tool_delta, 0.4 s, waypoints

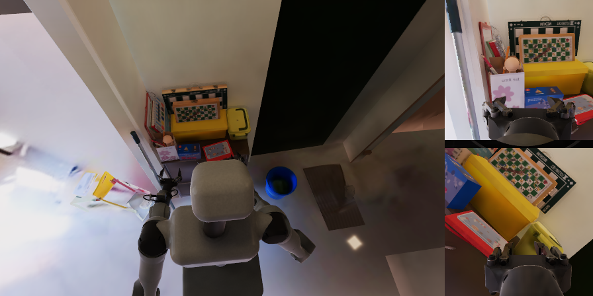R 56 1352 688, -27 10 96, 67 -69 26, 45. L -304 1268 556, 4 27 96, 100 2 -4, 89. Camera 1449, -1 88 48, 100 1 0

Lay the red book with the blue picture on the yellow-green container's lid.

R496432506498512449499
